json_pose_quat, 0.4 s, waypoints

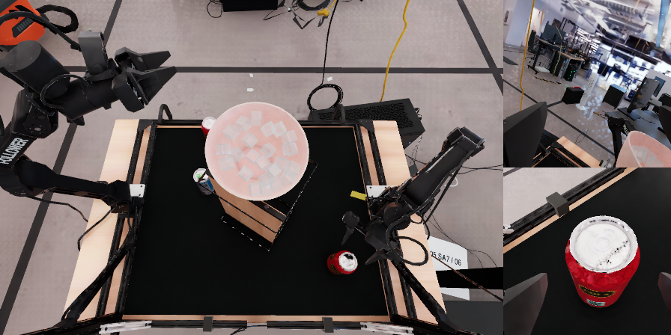R -168 -297 128, -59 50 -64, 65 76 0, 79. L 116 167 579, 43 -90 10, -85 -36 38, 79. Camera -249 6 924, 41 1 -91, 1 -100 -1
{"right": {"position": [-0.168, -0.297, 0.128], "rotation": [0.401, -0.314, -0.848, -0.146], "gripper": 0.079}, "left": {"position": [0.116, 0.167, 0.579], "rotation": [0.512, 0.625, -0.241, 0.538], "gripper": 0.079}}

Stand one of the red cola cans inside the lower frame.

{"right": {"position": [-0.195, -0.272, 0.091], "rotation": [0.396, -0.318, -0.849, -0.145], "gripper": 0.080}, "left": {"position": [0.116, 0.167, 0.580], "rotation": [0.512, 0.624, -0.241, 0.538], "gripper": 0.080}}
